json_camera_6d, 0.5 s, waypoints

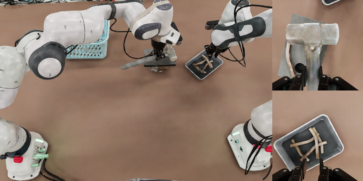R 416 -188 1160, 2 46 89, 99 -15 6, 28. L 110 -179 1128, 3 42 91, 31 86 -41, 26. Camera 1071, -1 -45 -89
{"right": {"position": [0.416, -0.188, 1.160], "rotation": [-0.163, -0.875, 0.456, 0.987, -0.152, 0.059], "gripper": 0.028}, "left": {"position": [0.110, -0.179, 1.128], "rotation": [0.952, -0.288, 0.105, 0.305, 0.862, -0.406], "gripper": 0.026}}

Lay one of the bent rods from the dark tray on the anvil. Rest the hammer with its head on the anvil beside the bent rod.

{"right": {"position": [0.423, -0.192, 1.159], "rotation": [-0.212, -0.874, 0.437, 0.977, -0.195, 0.085], "gripper": 0.028}, "left": {"position": [0.111, -0.171, 1.155], "rotation": [0.960, -0.257, 0.109, 0.279, 0.862, -0.423], "gripper": 0.000}}
